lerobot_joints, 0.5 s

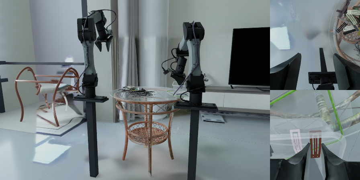R joints 16 104 73 -52 -11 -75, 333 -215 47, 5 22 -97, 100 2 6, 19. L joints 10 86 110 -82 6 10, 295 350 308, 54 -1 -84, -3 -100 -1, 59. Camera -959 -281 252, 94 29 -18, 30 -95 0
{"right_j1.pos": 15.9, "right_j2.pos": 104.5, "right_j3.pos": 73.1, "right_j4.pos": -52.1, "right_j5.pos": -11.4, "right_j6.pos": -75.1, "right_grip.pos": 22, "left_j1.pos": 10.1, "left_j2.pos": 85.6, "left_j3.pos": 109.9, "left_j4.pos": -82.3, "left_j5.pos": 5.9, "left_j6.pos": 10.5, "left_grip.pos": 68}

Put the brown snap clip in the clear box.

{"right_j1.pos": 15.2, "right_j2.pos": 106.0, "right_j3.pos": 70.8, "right_j4.pos": -52.5, "right_j5.pos": -13.3, "right_j6.pos": -76.2, "right_grip.pos": 7, "left_j1.pos": 10.1, "left_j2.pos": 85.6, "left_j3.pos": 109.9, "left_j4.pos": -82.3, "left_j5.pos": 5.9, "left_j6.pos": 10.5, "left_grip.pos": 70}
